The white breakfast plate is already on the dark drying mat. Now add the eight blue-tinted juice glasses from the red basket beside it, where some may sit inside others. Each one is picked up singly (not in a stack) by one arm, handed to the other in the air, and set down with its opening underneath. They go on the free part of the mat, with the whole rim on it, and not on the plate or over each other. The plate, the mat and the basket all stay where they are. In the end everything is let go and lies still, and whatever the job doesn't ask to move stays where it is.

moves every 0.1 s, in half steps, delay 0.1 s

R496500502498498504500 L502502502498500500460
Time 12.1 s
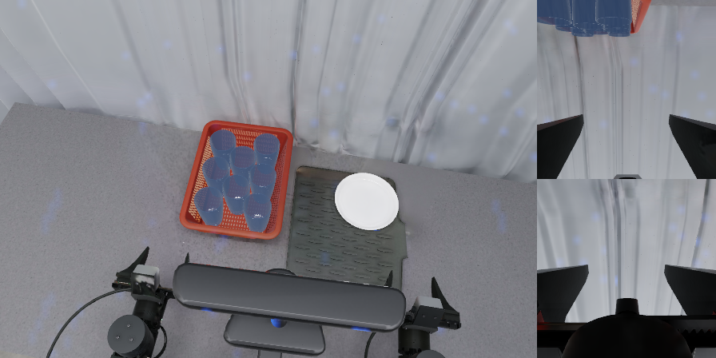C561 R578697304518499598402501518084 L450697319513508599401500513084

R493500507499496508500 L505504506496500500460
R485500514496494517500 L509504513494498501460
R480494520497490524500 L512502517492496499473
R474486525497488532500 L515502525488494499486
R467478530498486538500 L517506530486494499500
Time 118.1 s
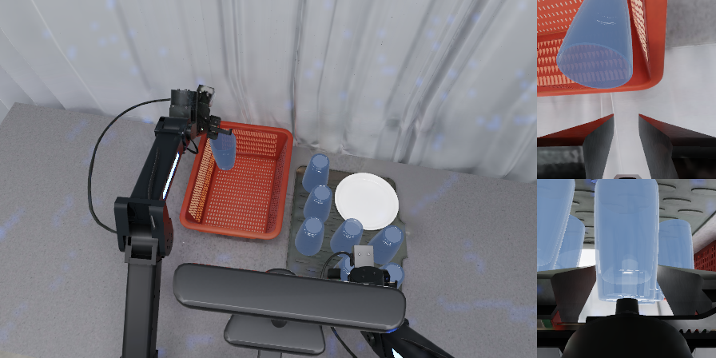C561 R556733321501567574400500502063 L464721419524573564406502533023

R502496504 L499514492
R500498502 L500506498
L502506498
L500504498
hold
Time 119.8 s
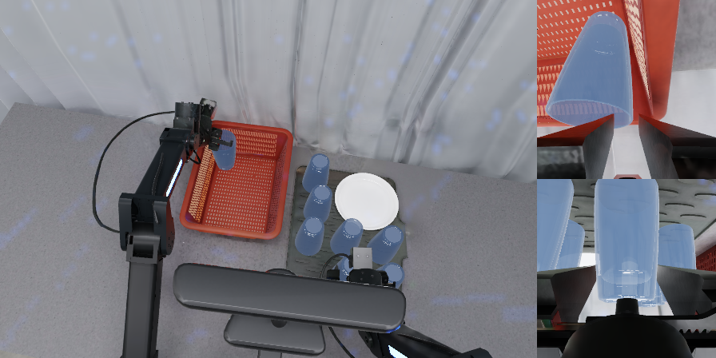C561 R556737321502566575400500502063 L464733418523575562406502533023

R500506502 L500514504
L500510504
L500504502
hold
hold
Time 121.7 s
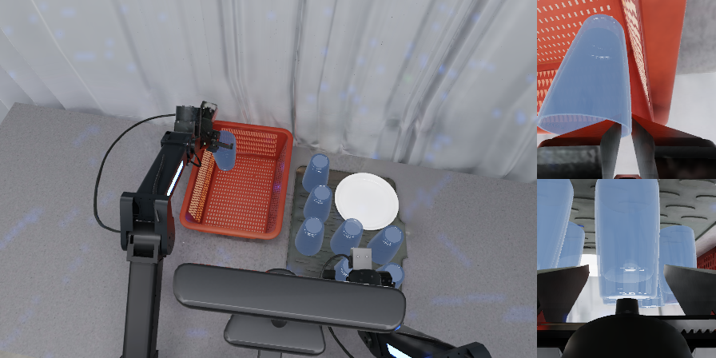C561 R556737321502566575400500503082 L464735418524575562406502533009

R498452504500500504500 L504460498500500496493
R496448504499500508500 L505442493501498492493
R491448507498498518500 L514430482498498484493
R487448511499500526500 L522424476498496478493
R484456516500500534500 L532442458495496468493
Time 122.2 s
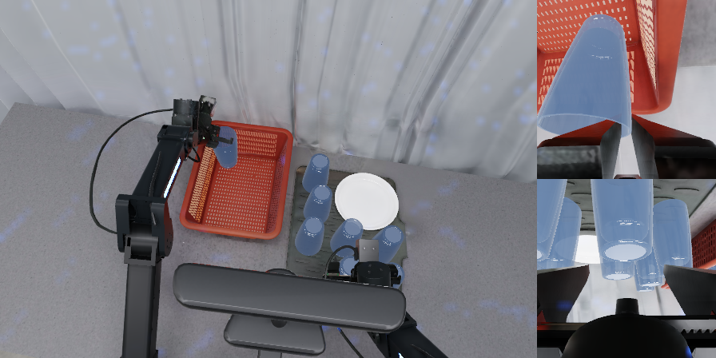C561 R555725323498565576400494502082 L466726416528574561406508533009

R482462520500500540500 L537458450492496461493
R478464522501498544500 L543462449493496454493
R476462525501498544500 L545460449495494454493
R476464525503498544500 L545456451495494454493
R477464527503498546500 L543456451495494452493
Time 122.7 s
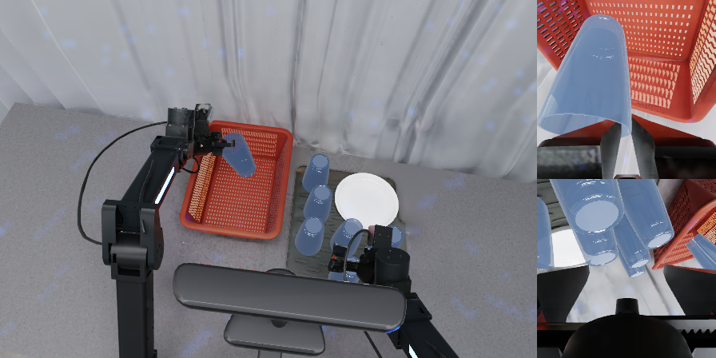C561 R553718328480562576407464504082 L474719402547568556412539527009

R477460529505500546500 L545456449495494452493
R477454529505500546500 L547456449495494452493
R479454528505500546500 L547454451495496452493
R479454528505498546500 L545454451495496452493
R479456528505498546500 L543454449495494452493
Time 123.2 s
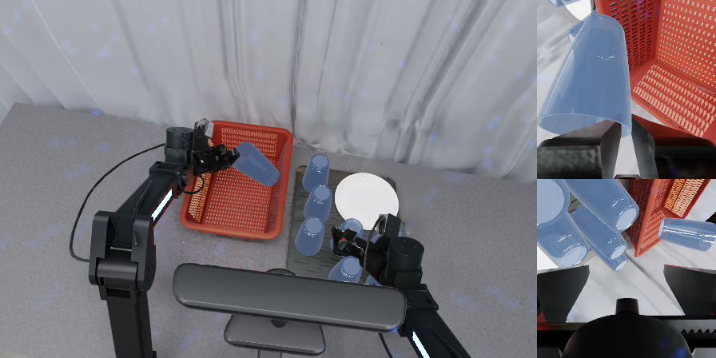C561 R549711334461550577425434505082 L484714388566552554430570518009

R479454528507498546500 L543452449495494452493
R479452528507500546500 L545452449495496452493
R479450528507500546500 L543452449495496454493
R481452530505500546500 L541452447495496454493
R483452528505498544500 L541450447495494452493
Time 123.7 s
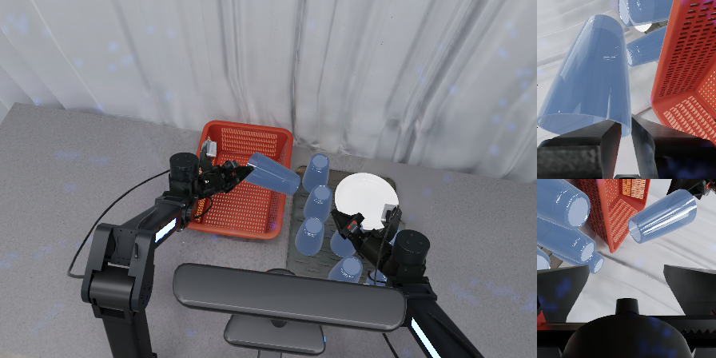C561 R544704341447531579456410505082 L495708373579529553461592507009

R483452528507498544500 L539450450495494452493
R483450526507498546500 L539450450497492452493
R479452526506500542500 L530452459498492458493
R473452527506498540500 L524454463498492462493
R461460526505498532500 L516462476499492472493
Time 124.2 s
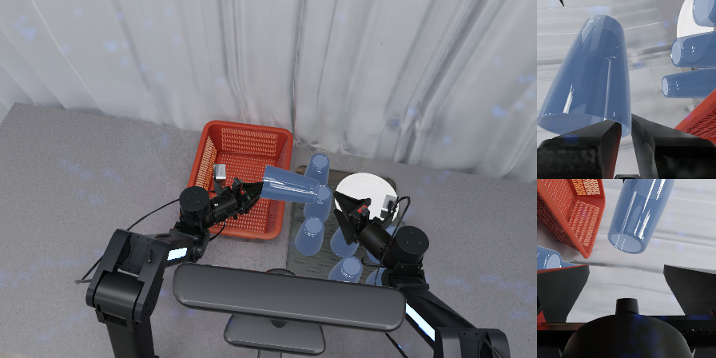C561 R540697346441512580484401504082 L504702361584508554490600500009

R457468527505500526500 L507472487500492480493
R468476517504500516500 L502480496503494488493
R473484515503500508500 L498484500503496494493
R473486513 L496486502504496496493
R471490511502500504500 L496488502504496498493
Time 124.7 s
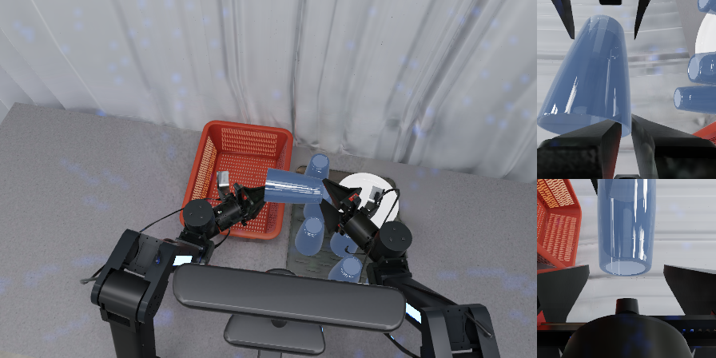C561 R531692351440502580499400502082 L506700358583500555501600498009

R477494510 L496486502504496498493
R485496508 L496488502
R487492507 L496490500
R485494508 L498492500
R483496506 L500496500
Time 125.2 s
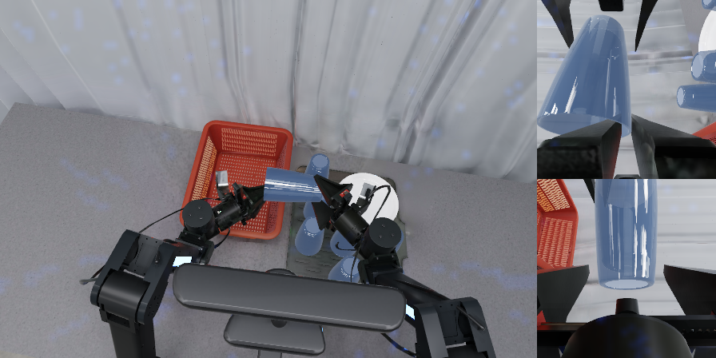C561 R527691353441502580500400502082 L506699358582499557502600499009

R483496506
R485496506
R490498503
R496498502
hold
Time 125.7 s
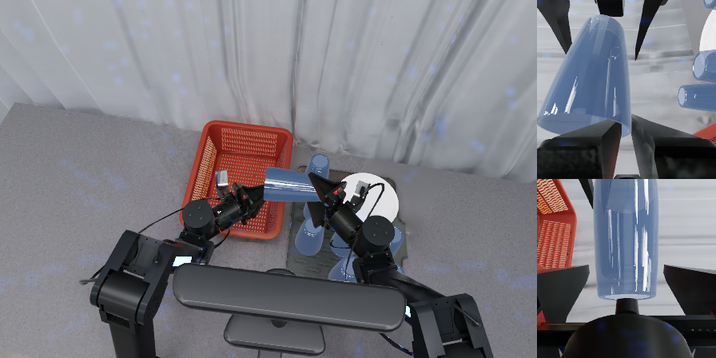C561 R525691354441501580500400502082 L506698358582499557502600499009

hold
hold
hold
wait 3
R498500498500498500460
R498500500500500500460
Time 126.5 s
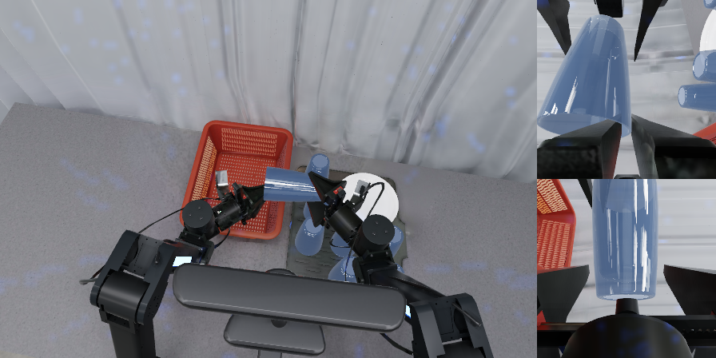C561 R525691354441501580500400502075 L506698358582499557502600499009

R500500500500500500460
R500500500500500500460
R500500498500500500460
R500500500500500500460
hold
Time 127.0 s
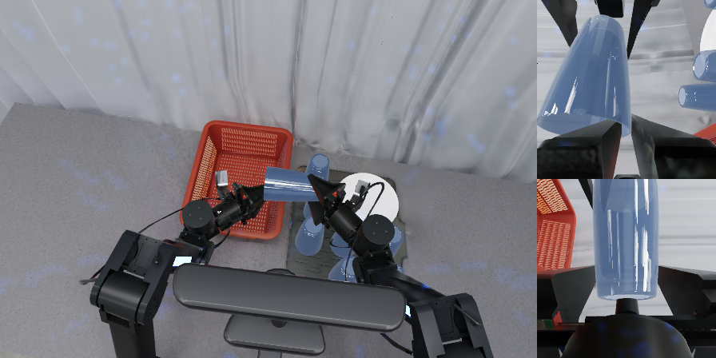C561 R525691354441501580500400502062 L506698358582499557502600499009

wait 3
L498500500500500500516
R502500500 L496500500500500500516
R510500497 L482500502500500500512
R518496496 L470506503
R523496492503498494490 L448504501
R527496489503500486490 L435502497
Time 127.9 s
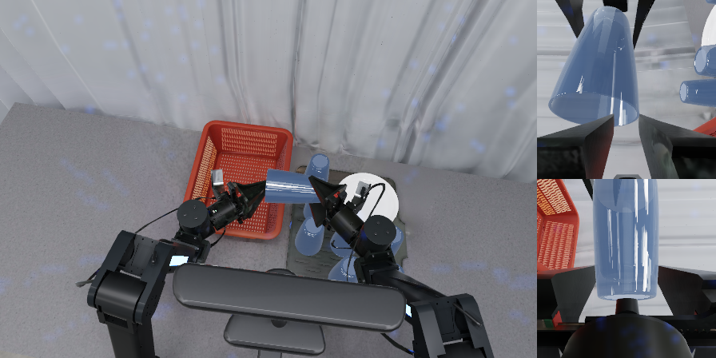C561 R526692354440503580499400503062 L502698359582498557503600500023

R520502484502498478490 L429500489
R514506478501496472490 L430500483
R506508483500496478490 L454500485
R502510482501498472490 L458500480
R501512476500498462490 L449498473
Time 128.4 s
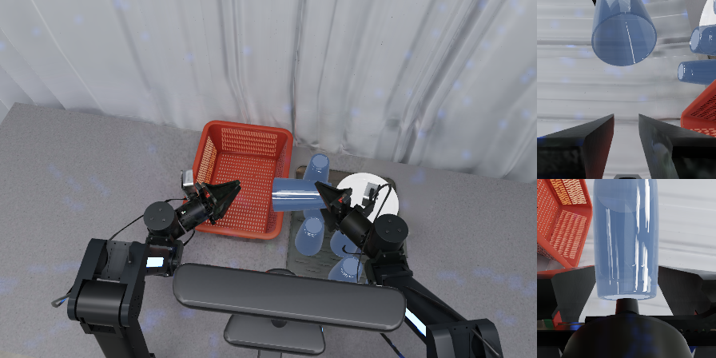C561 R531693350440514579481402503062 L486696357582498558503600500023

R503510474501498456490 L445498474
R501514474501496452490 L455498477
R499514474501496452490 L472502483
R501512474501496452490 L481502488
R501512474501498454490 L493504493
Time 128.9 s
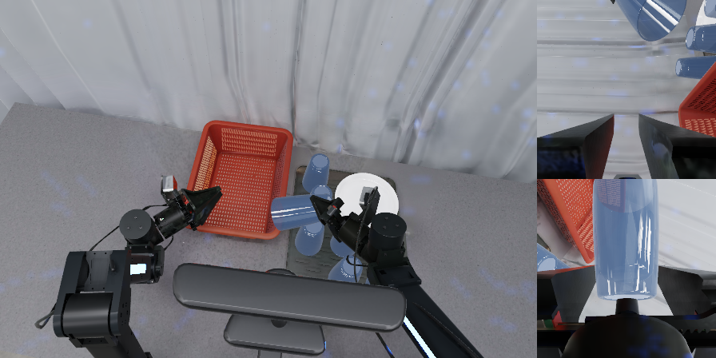C561 R531695343445534577450413502062 L476695353582497558503600501023

R503512474501498454490 L497504494
R503510474501498452490 L500504496
R505510473501498452490 L500504498
R505514475501498454490 L500506498
R505520475501498454490 L500506498
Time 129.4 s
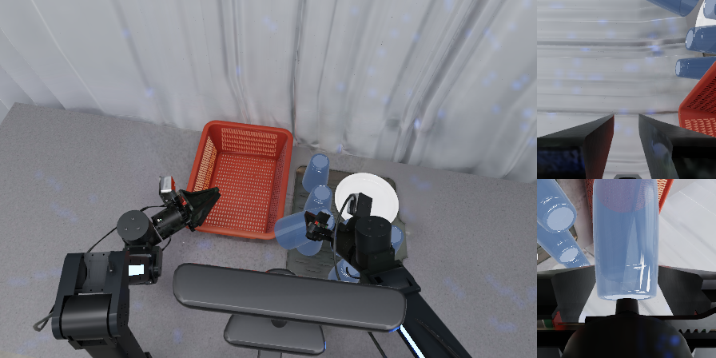C561 R530698336459552574422438501062 L475694352582497557503600501023

R505532475501498454490 L500506498
R506540477503498453490 L500504500
R508556477503498453490
R508566477501500456490
R507542489503502470490
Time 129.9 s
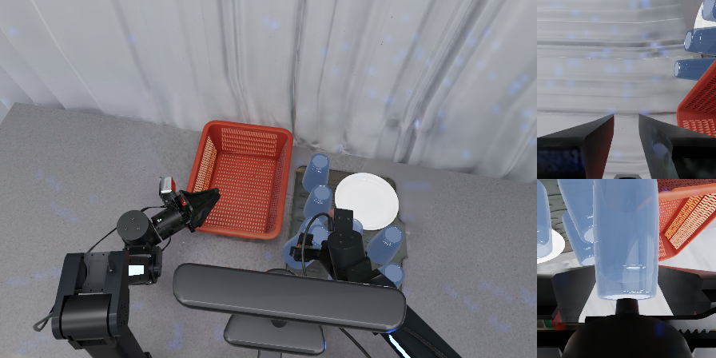C561 R530709329477565572405470497062 L475695352582498557503600500023

R507536493505502475490
R505548491505500471490
R505544491503500476490
R506544497504502481490
R504544502506502485490
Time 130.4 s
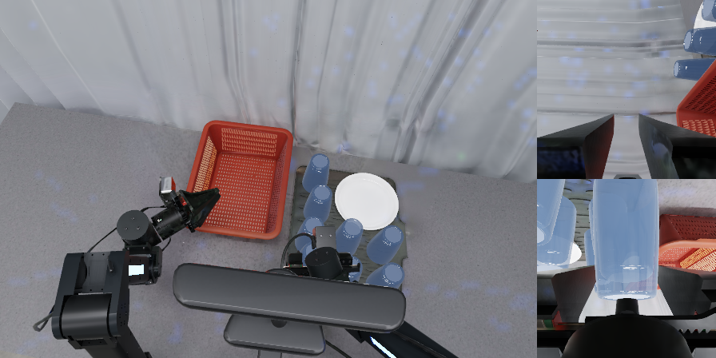C561 R530722325491569572400493495062 L475695352582498557503600500023

R504542498505502487490
R504532502505502491490
R503526508506504495490
R503524506504504498490
R503516506506504499490
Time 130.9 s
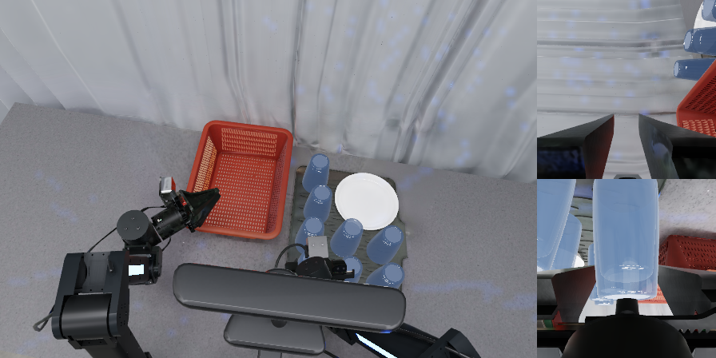C561 R530732324496570571400500494062 L475695352582498557503600500023

R505508506504504500490
R505506506
R504508504
R504510504
R504510504
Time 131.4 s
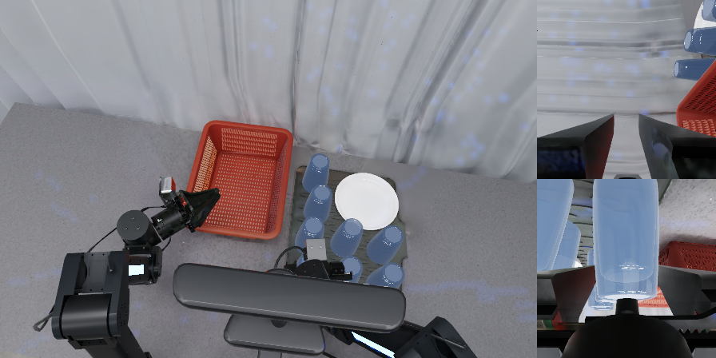C561 R530736324496570572400500494062 L475695352582498557503600500023

R505508506
R505506506
R504500504
R506500501
R506500501
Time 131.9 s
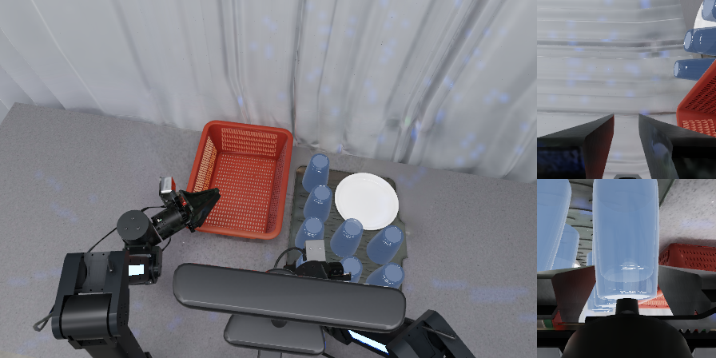C561 R530737325496569572400500494062 L475695352582498557503600500023

R506500501
R506500501
R506500501
R506500501
R506500501
R504500500
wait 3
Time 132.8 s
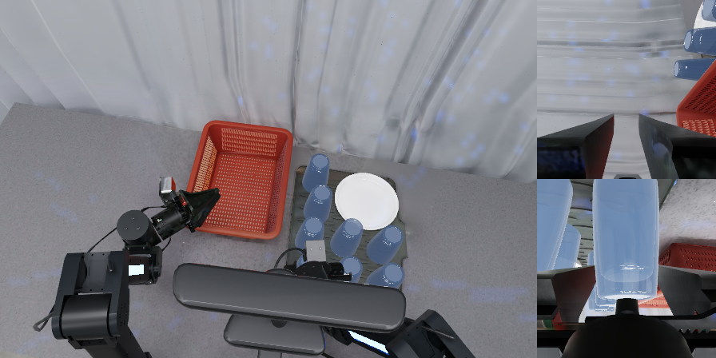C561 R530737325497568573400500495062 L475695352582498557503600500023

hold
hold
R500500500500500500522
R500500500500500500522
R500500500500498500518
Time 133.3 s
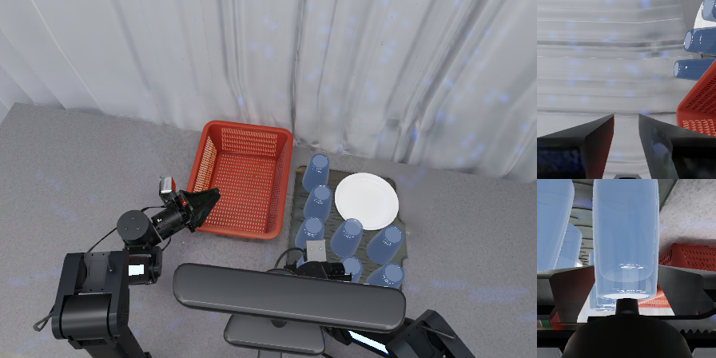C561 R531737325498568573400501496079 L475695352582498557503600500023

hold
R496500498
R496500498
hold
hold
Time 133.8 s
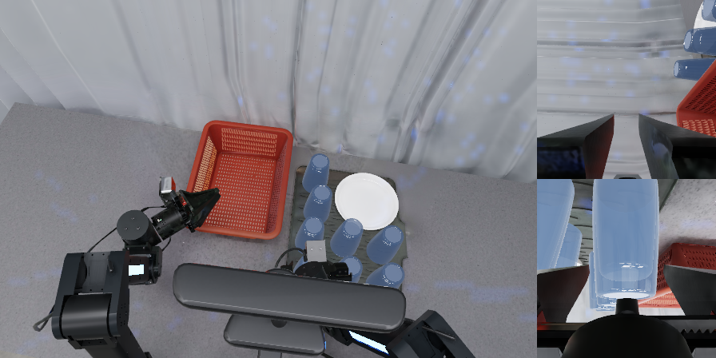C561 R531737325497568573400500495081 L475695352582498557503600500023

R498498500
R498482500
R500466498
R501442490
R504430477
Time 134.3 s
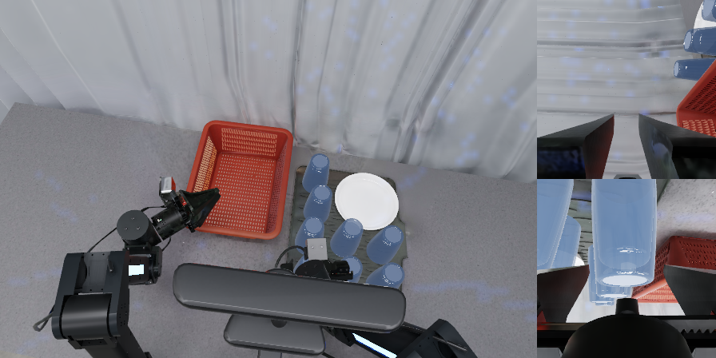C561 R530732325496568574400500495082 L475695352582498557503600500023

R506430463
R509436453
R510452457498504496500
R508464465
R508484481
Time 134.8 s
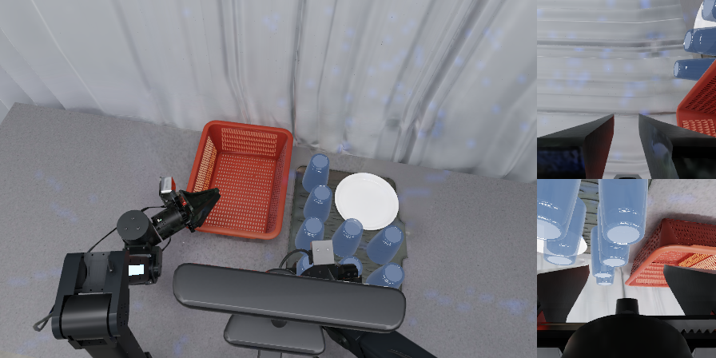C561 R531716316495568573400500493082 L475695352582498557503600500023

R505492493
R504498500
R502496502
R502496502
R502496502
hold
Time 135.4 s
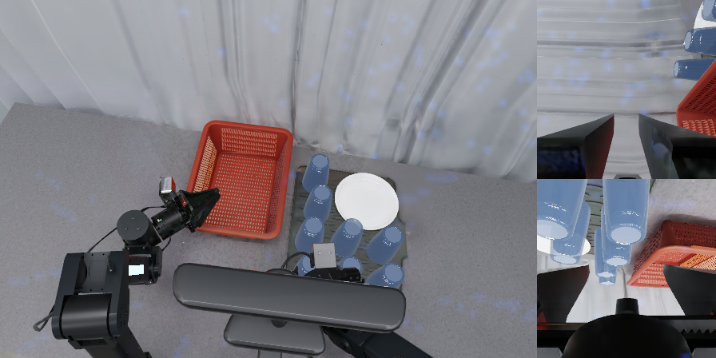C561 R531715315497568573400501494082 L475695352582498557503600500023

hold
hold
hold
hold
hold
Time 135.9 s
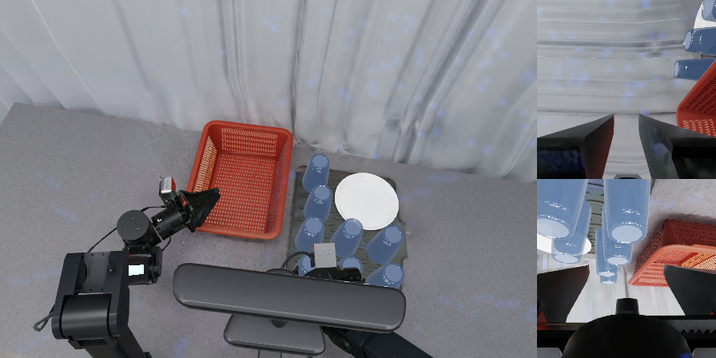C561 R532715315497568573400501495082 L475695352582498557503600500023

hold
hold
hold
hold
hold
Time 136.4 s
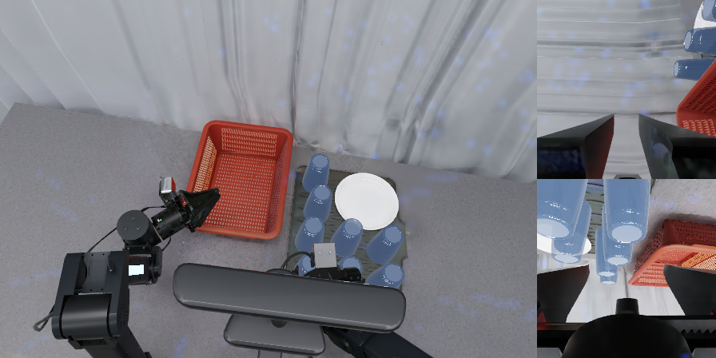C561 R532715315497568573400501495082 L475695352582498557503600500023

hold
hold
hold
hold
hold
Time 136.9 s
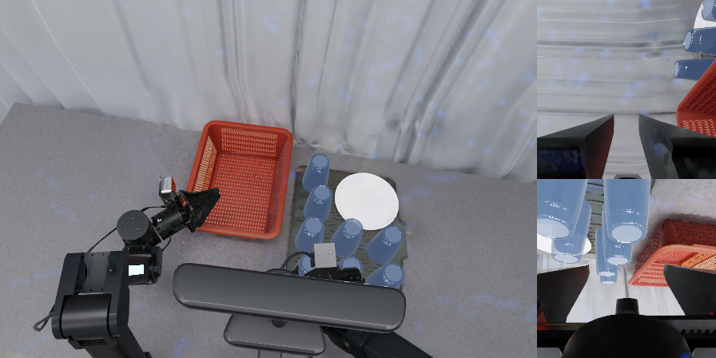C561 R532715315497568573400501495082 L475695352582498557503600500023

done
